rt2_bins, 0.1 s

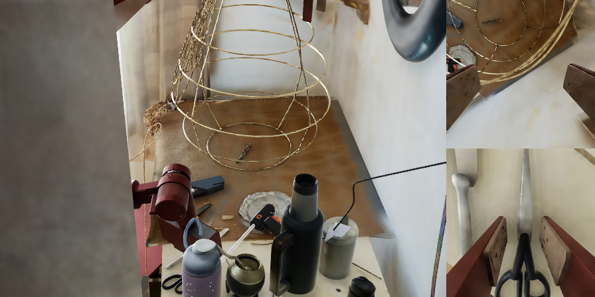R 413 -204 13, 2 18 -98, 99 -12 0, 27. L 378 385 404, -1 -2 -100, -3 100 -2, 74. Camera 1057 -1087 1084, -45 69 -57, 84 54 0

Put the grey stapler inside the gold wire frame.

0 128 128 133 128 128 128 149 128 128 128 128 128 128 0
